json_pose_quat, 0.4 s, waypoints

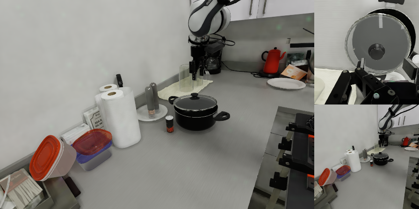R 620 -145 262, 0 0 -100, 1 100 0, 77. Camera 250 595 549, 60 -65 -46, -77 -63 -11
{"arm": {"position": [0.620, -0.145, 0.262], "rotation": [0.002, -0.005, -1.000, 0.002], "gripper": 0.077}}

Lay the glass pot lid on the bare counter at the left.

{"arm": {"position": [0.641, -0.146, 0.151], "rotation": [-0.001, 0.003, -1.000, -0.002], "gripper": 0.076}}
